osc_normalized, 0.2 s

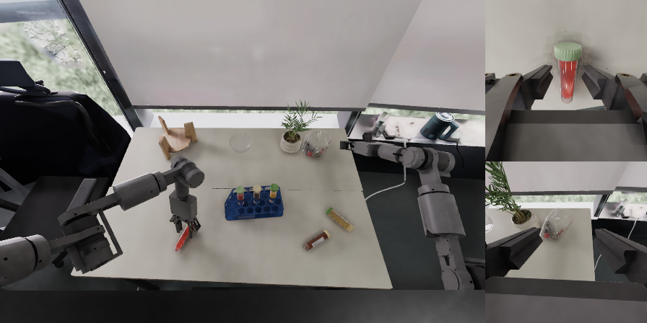R 748 -439 212, 74 2 -67, 0 -100 -4, 74. L 446 252 25, -28 11 -95, -38 -92 0, 47. Base. Camera 108 0 945, 60 2 -80, 0 -100 -2

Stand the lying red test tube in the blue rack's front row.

[0.000, 0.000, 0.000, 0.000, 0.000, 0.000, -1.00, -0.001, 0.000, -0.013, 0.000, 0.000, 0.000, 0.64, 0.000, 0.000, 0.000]
